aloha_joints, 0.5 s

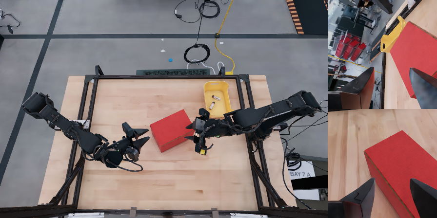R joints 16 75 63 -32 18 18, -49 -91 226, 12 73 -67, 99 -16 0, 40. L joints -33 82 52 -4 -62 33, -62 85 239, 53 -81 -26, -50 -5 -87, 39. Camera -299 -2 1032, 41 2 -91, 0 -100 -2
[-0.578, 1.433, 0.904, -0.065, -1.086, 0.573, 0.49, 0.271, 1.313, 1.095, -0.565, 0.321, 0.306, 0.50]

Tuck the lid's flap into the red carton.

done
